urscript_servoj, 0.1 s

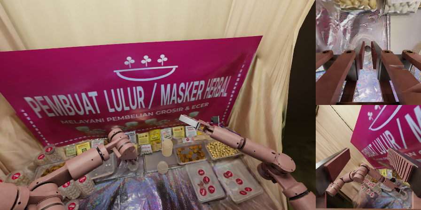R joints -98 79 88 -113 107 40 -40, 450 -87 454, 46 88 13, 71 -28 -65, 68. L joints -115 -116 117 -61 9 76 -54, 501 137 54, 21 -9 -97, 6 -99 10, 12. Torso joints 216. Base. Camera 57 1 833, 77 0 -63, 1 -100 0
servoj([-1.7065, 1.3831, 1.5278, -1.9771, 1.8712, 0.6944, -0.7046]) # right
rq_move(42) # right
servoj([-1.9993, -2.0220, 2.0467, -1.0567, 0.1618, 1.3243, -0.9442]) # left
rq_move(218) # left
set_torso([0.216])
set_base([0.000, 0.000, 0.0000])

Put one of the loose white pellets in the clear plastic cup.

rq_move(40) # right
servoj([-2.0043, -2.0350, 2.0518, -1.0270, 0.1650, 1.2962, -0.9365]) # left
rq_move(234) # left
set_base([0.000, 0.000, -0.0005])
